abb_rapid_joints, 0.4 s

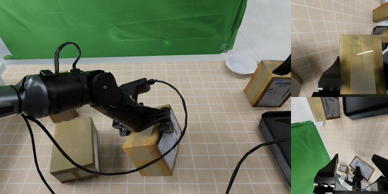R joints -10 63 -60 18 64 85, 265 -273 237, 48 20 -85, -87 15 -46, 99. L joints -40 97 -63 -29 37 -15, 262 -13 117, 15 -50 -85, -16 -87 48, 81. Camera 14 1 519, 67 2 -75, 0 -100 -2
T_ROB_R: MoveAbsJ [-10.4,63.1,-59.7,18.4,63.8,84.7], vmax, fine, tool0;
T_ROB_R: g_MoveTo 99.0;
T_ROB_L: MoveAbsJ [-40.1,96.8,-63.1,-28.5,37.0,-14.6], vmax, fine, tool0;
T_ROB_L: g_MoveTo 81.1;

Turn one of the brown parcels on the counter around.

T_ROB_R: g_MoveTo 99.8;
T_ROB_L: MoveAbsJ [-42.4,92.7,-53.5,-6.3,26.2,2.9], vmax, fine, tool0;
T_ROB_L: g_MoveTo 61.7;
